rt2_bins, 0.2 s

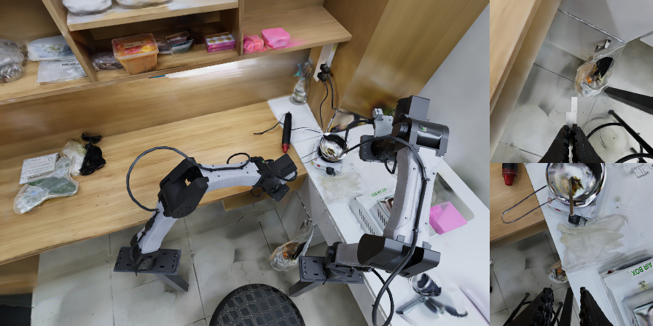R 271 -355 322, 46 1 -89, -2 -100 -3, 20. L 261 -133 58, 20 -34 -92, -71 -70 11, 5. Camera -176 -2 917, 55 0 -84, 4 -100 3

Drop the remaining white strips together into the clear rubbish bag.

0 128 128 128 128 128 128 201 93 92 131 116 108 87 255
